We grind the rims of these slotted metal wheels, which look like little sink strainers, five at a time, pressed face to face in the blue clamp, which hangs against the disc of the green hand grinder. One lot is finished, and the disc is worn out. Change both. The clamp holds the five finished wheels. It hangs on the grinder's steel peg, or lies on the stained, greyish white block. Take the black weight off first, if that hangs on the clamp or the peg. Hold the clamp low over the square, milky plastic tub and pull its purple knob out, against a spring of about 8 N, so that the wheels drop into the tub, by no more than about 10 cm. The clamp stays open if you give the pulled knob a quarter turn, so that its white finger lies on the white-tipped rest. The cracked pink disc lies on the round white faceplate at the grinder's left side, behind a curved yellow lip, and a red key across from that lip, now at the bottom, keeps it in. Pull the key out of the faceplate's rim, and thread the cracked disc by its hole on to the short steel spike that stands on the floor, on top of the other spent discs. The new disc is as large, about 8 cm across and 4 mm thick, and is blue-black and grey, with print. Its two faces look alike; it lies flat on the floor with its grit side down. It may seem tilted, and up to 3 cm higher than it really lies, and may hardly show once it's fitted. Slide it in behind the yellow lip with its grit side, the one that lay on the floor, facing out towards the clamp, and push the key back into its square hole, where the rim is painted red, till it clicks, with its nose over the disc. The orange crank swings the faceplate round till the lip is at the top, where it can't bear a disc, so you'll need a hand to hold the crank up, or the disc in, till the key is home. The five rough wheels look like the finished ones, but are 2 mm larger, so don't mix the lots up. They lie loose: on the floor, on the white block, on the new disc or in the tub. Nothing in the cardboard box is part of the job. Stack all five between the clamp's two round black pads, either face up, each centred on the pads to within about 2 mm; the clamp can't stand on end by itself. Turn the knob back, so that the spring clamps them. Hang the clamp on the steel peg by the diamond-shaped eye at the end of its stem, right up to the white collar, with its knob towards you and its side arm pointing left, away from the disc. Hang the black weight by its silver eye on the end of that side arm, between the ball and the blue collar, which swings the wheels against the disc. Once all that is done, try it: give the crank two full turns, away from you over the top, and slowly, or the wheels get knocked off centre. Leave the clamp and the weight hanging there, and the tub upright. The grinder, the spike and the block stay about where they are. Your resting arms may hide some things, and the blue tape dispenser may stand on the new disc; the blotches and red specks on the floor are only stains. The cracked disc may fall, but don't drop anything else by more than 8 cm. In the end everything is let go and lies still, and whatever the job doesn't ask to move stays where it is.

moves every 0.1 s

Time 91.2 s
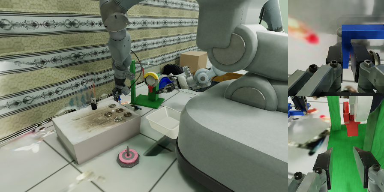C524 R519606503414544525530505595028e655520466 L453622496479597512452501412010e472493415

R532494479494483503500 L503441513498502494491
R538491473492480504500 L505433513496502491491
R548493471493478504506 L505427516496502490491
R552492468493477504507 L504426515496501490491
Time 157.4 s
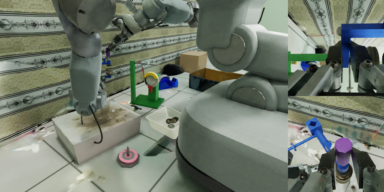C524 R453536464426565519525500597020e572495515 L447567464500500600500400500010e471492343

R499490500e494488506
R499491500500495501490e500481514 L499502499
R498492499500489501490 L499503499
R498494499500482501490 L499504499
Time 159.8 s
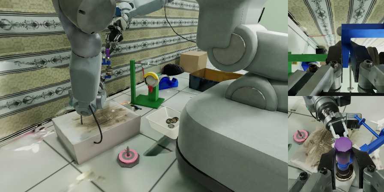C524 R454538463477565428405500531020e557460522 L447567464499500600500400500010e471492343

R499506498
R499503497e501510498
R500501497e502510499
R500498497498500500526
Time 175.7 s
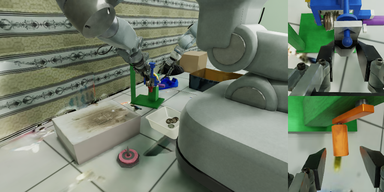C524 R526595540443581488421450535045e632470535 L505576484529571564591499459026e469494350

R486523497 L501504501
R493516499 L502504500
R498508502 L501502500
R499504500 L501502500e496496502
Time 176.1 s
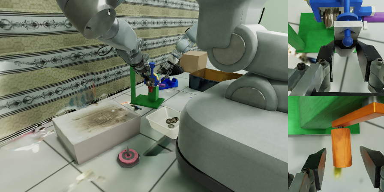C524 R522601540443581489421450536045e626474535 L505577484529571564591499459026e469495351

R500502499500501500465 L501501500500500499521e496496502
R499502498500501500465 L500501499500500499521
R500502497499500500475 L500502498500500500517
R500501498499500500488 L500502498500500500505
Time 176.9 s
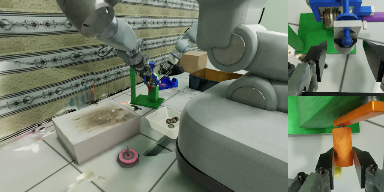C524 R521602540443582489421450536024e626475535 L505577484530571564591499459045e468494351

hold
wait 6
R504501497 L499498498
R509501495 L499496497
R515498492 L496486490
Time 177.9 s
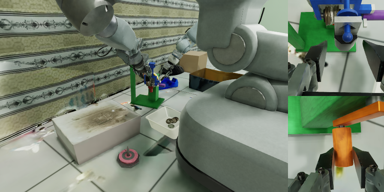C524 R523601539443582489421450536024e627474535 L504577483530571564591499459045e468492349

R519495490 L494477485
R519490490 L490470479
R517487490 L491464477
R514483491 L492470483
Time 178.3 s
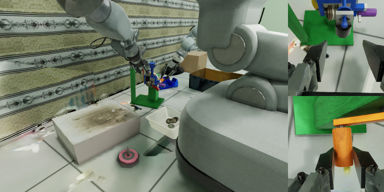C524 R530598536444582489421450536024e634470534 L500566474529571564592498460045e467484341

R511481493 L495478490
R507478495 L500489495
R504477496 L499495499
R500476498 L501498501
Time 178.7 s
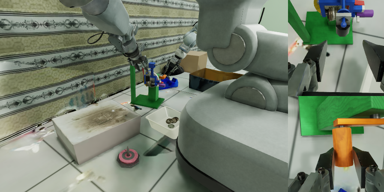C524 R533590535444582489421451536024e640465533 L499562472530571564591499459045e467480338

R496476499e513494496
R492476502e509496497
R488477503
R484479505 Le496495503
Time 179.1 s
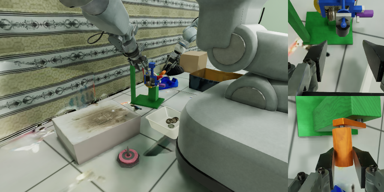C524 R532583535445583489420452536024e643463533 L499562472530571564591498459045e467480338

R480479507 Le496495503
R476481509
R472483511501500503490
R470489512501500503490
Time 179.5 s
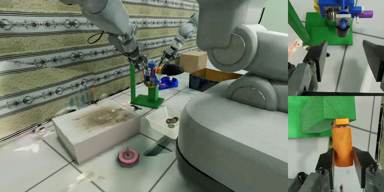C524 R524577539444582489421450536024e639463534 L499562472530571564591499459045e466479338

R475498510
R480504509
R482507508
R484510507
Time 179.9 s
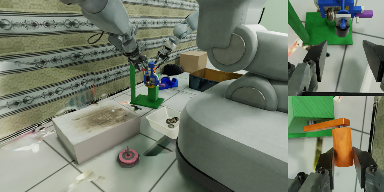C524 R516579543443581489421450536024e632466536 L499562472530571564591499459045e466479338

R485513507
R487516506e485516499
R489518505e487517498
R493520503
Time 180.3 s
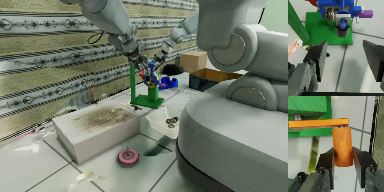C524 R511585545443582489421450536024e626472536 L499562472530571564591499459045e466478338

R496521502
R500521501 Le497496503
R502521499 Le496495503
R506520498
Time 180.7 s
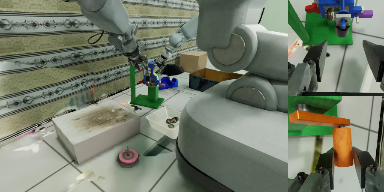C524 R511594544444582489421450536024e623476535 L499562472530571564591499459045e465477339

R508519497
R511516495
R513513494
R514509494
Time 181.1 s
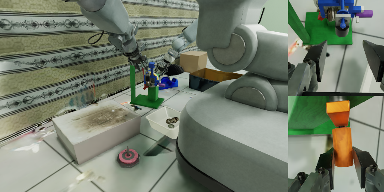C524 R516600542443581489421450536024e624478534 L499562472530571564591499459045e465477339

R518509492
R520506490
R521503489e520500496
R514501493e514501496
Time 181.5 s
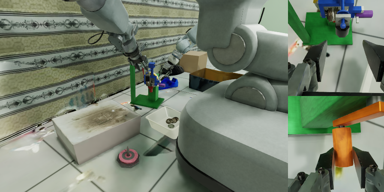C524 R523602539443581489421450536024e629478533 L499562472530571564591499459045e465477339

R506501496
R502501498
R502501498
R502501498
R502501498
R502501498
R501501499
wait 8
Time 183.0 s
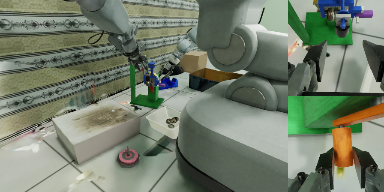C524 R523601539443581489421450536024e631478532 L499562472530571564591499459045e465477339

R509498495
R516495492
R518490491
R516487491
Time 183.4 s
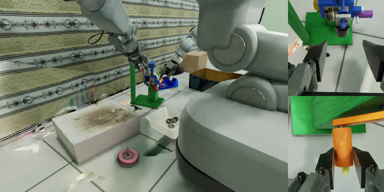C524 R529599537443581489421450536024e636475532 L499562472530571564591499459045e465477339

R513483492
R511481493
R507479495
R504478496
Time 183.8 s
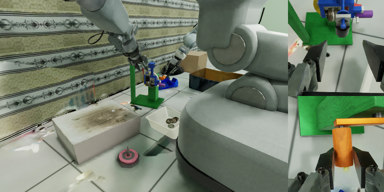C524 R533592535443582489421450536024e642470531 L499562472530571564591499459045e465477339

R500477498
R497476500
R492477502
R489477504
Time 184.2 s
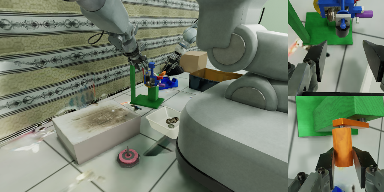C524 R532584535444582489421451536024e645466531 L499562472530571564591499459045e465477339

R485479506e500500500
R481480508e498502500
R478484509 Le497496503
R474486511 Le497496503
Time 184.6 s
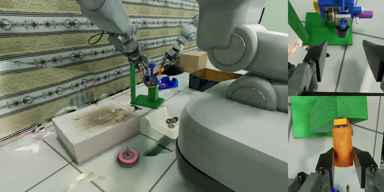C524 R528579537445583488420452536024e644467531 L499562472530571564591499459045e464477339

R469489513
R500500500500500500490
R500500500500500500490
R497498501
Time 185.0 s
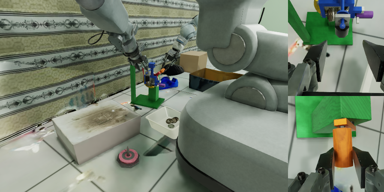C524 R530580536447584486419455537023e644467531 L499562472530571564591499459045e464476339

R492493504
R497493501
R498494501
R498495501
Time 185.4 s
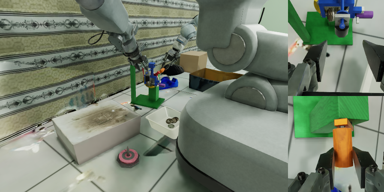C524 R530580536446583487419454537023e644466531 L499562472530571564591499459045e464476339

R497495502
R497495502
R497495502
R497495501
R497496501
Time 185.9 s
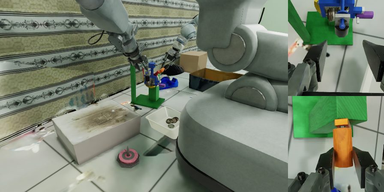C524 R530579536446583487419453537023e645466531 L499562472530571564591499459045e464476339

R498497501
R498498501
R499499501
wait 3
R497498502
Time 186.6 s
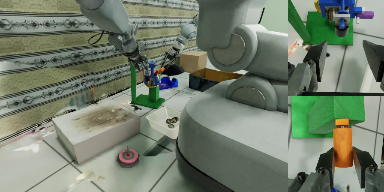C524 R530579536446583487420453536023e645466531 L499562472530571564591499459045e464476339

R494496503
R489495505
R486494507
R483495509
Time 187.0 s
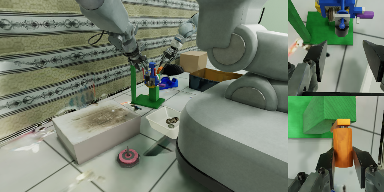C524 R527577537446583487419453536023e643467532 L499562472530571564591499459045e464476339

R482497509
R482500509
R482502509
R483505508
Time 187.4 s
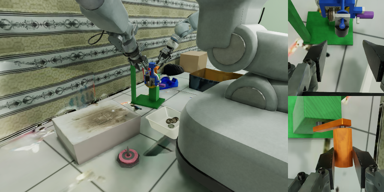C524 R520577541446583487419453536023e637469534 L499562472530571564591499459045e464476339

R483507508
R485510507
R486512507
R488514506
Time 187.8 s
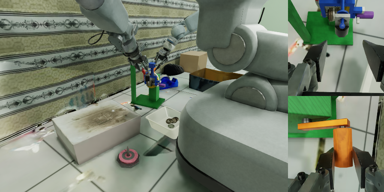C524 R515581543446583487419453536023e631472534 L499562472530571564591499459045e464476339

R489515505
R492517504
R494518503e491515497
R496519502e493515496
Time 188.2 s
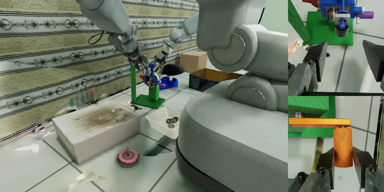C524 R512587544446583487419453536023e627476534 L499562472530571564591499459045e464476339

R498519501
R501519499
R503520498
R506520497
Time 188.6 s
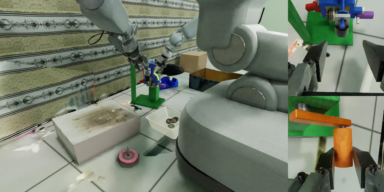C524 R513593544445583487420452536023e626479533 L499562472530571564591499459045e464476339

R508519496
R511518494
R514518493
R517516492
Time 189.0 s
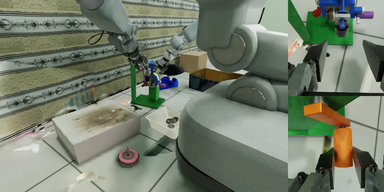C524 R515597543444582487421451536023e627481532 L499562472530571564591499459045e464476339

R520515490
R521513489
R520510490
R513506493
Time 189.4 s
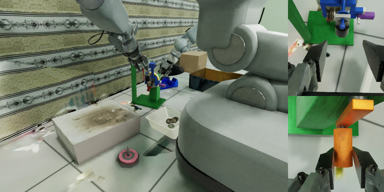C524 R522601540446583487420453536024e630481531 L499562472530571564591499459045e464476339

R508501495
R506499496
R506499497
R504498498
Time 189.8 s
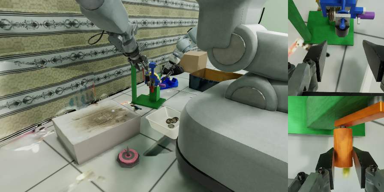C524 R526602538446583486419454536024e633480531 L499562472530571564591499459045e464476339

R501498499
R501498499
R502497499
R501497499
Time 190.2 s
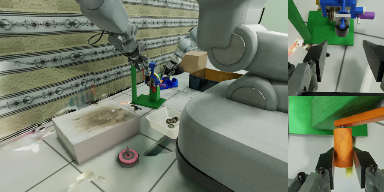C524 R528601537446583486419454536024e635479531 L499562472530571564591499459045e464476339

R498498501
R496498502
R496499502e502504498
R496499502e502504498
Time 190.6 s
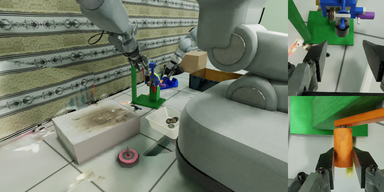C524 R528601537446583486419454536024e635479530 L499562472530571564591499459045e464476339

R496498502
R497498502
R497499501
R497499501
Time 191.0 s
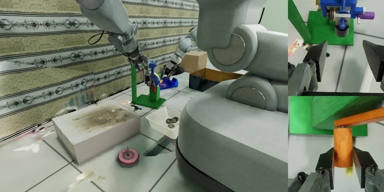C524 R528601537446583487419454536024e635480530 L499562472530571564591499459045e464476339

R498499501
R498498501
R498498501
R498499501
R498499501
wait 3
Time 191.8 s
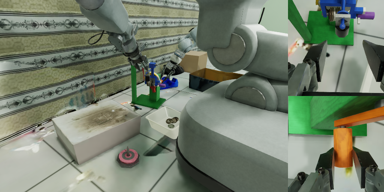C524 R528601537446583487419453536024e635480530 L499562472530571564591499459045e464476339

R500499500500500500534
R500499500500500500534
R505504500500500499527
R512510498500500497509
